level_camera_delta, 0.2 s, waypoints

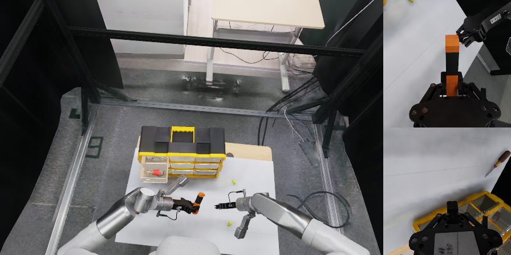R 153 1199 244, -58 81 9, -81 -57 -16, 0. L 43 1142 234, 81 59 5, 48 -59 -65, 16. Camera 1346, 2 87 49, 100 -2 0

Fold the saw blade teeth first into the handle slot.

R500500500500500500500 L487469509509511503484
